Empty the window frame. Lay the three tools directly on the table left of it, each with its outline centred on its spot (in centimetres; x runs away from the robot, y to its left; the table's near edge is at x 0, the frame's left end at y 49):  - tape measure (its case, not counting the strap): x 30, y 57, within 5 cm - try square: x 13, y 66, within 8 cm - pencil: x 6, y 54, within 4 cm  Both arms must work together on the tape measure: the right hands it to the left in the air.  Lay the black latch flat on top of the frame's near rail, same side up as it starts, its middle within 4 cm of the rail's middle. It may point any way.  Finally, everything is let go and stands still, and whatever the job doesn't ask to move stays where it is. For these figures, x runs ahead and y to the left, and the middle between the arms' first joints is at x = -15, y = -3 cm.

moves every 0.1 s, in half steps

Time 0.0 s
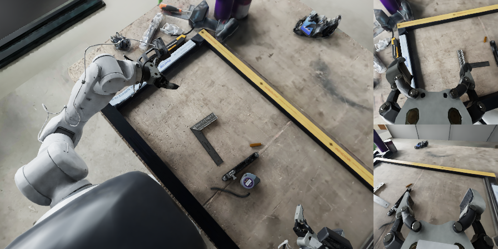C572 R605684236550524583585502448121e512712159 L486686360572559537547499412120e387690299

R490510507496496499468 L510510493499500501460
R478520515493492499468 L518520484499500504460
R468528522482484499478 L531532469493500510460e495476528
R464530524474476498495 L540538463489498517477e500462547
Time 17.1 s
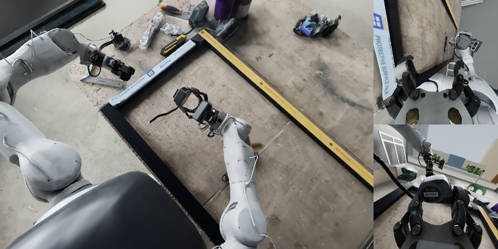C572 R493683337418481554557471577069e540671228 L449694361588543478534413465092e367632311

L564484466493510475500
L564484466492510476500
L564484466492508476500
L561486466493508478500
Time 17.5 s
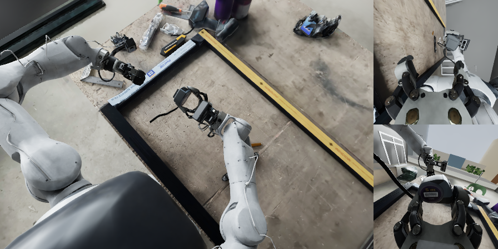C572 R493683337418481554557471577069e540671228 L461690355592526470516407468092e370636314

L561486466493510478500
L562484465493510475500
L562486465492510476500
L562488465492510476500
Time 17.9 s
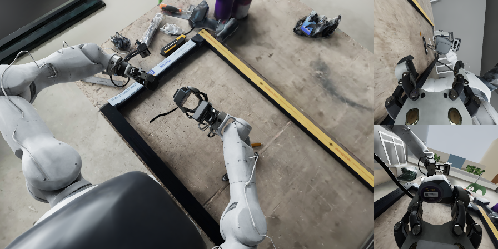C572 R493683337418481554557471577069e540671228 L474686348592508463497404472092e375640318

L561488466492508476500
L559492465494506483500
L558494464495506487500
L555496461497504492500
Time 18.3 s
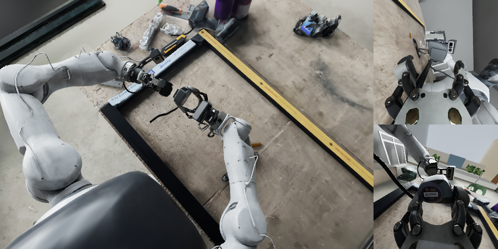C572 R493683337418481554557471577069e540671228 L486685341591497459485404476092e380644322

L547498467e504518501
L537498472e501516499
L519496485
L515500487
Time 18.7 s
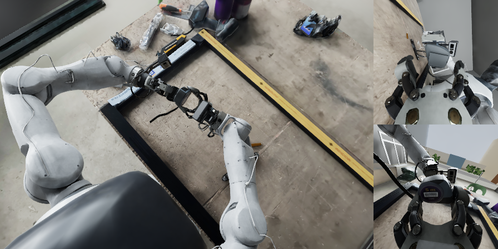C572 R493683337418481554557471577069e540671228 L492684336591496459485404476092e381647322

L518500489
L519498485
L517498488
L512498492
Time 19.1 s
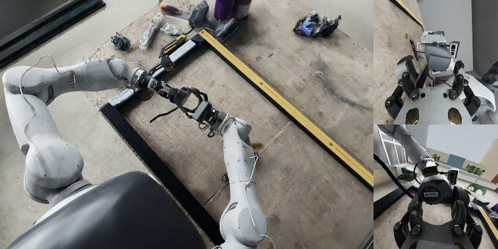C572 R493683337418481554557471577069e540671228 L495685334591496459485404476092e382647322

L511498494
L511498494
L512498492
L512498492
